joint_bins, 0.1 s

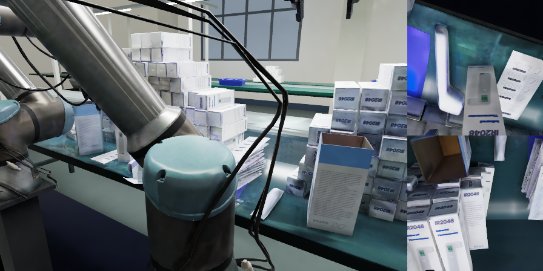R joints 44 -126 110 -95 -70 -41, 378 -372 424, 48 0 -88, 1 100 1, 88. L joints 10 -139 141 -88 -62 -99, 280 199 190, 45 15 -88, -31 95 0, 87. Camera -245 -486 347, 80 53 -29, 55 -84 0

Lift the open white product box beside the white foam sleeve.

128 128 128 128 128 128 255 132 130 130 122 128 132 182
